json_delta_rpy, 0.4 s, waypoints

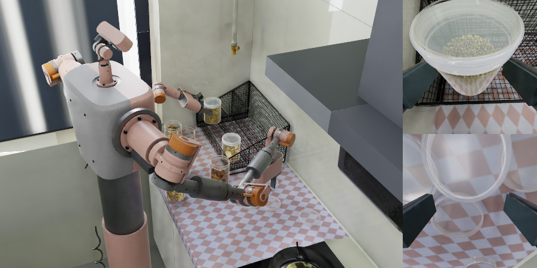R 557 -218 43, 1 0 -100, 99 16 1, 77. L 632 304 160, 79 -23 -57, -29 -96 -1, 76. Camera -549 -1267 1354, 49 67 -56, 81 -59 0

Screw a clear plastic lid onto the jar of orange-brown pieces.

{"right": {"position": {"x": -3.7, "y": 12.1, "z": -15.6}, "rotation": {"roll": -0.1, "pitch": 0.2, "yaw": 0.0}, "grip": 1.00}, "left": {"position": {"x": -2.8, "y": -0.2, "z": -49.0}, "rotation": {"roll": 0.0, "pitch": 0.5, "yaw": 0.1}, "grip": 0.90}}
